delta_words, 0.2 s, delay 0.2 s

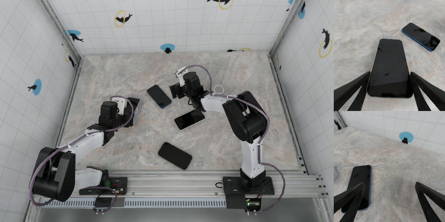R 16 857 640, -39 51 76, 88 -2 47, 93. L -240 876 486, 17 68 71, 98 -5 -19, 71. Camera 951, -4 87 49, 100 5 0

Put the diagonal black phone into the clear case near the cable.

R left 56 up 13 near 24 tipaway 8 ccw 5 tipleft 7 close 1 L right 5 up 10 away 11 tipaway 1 cw 1 tipright 1 close 41
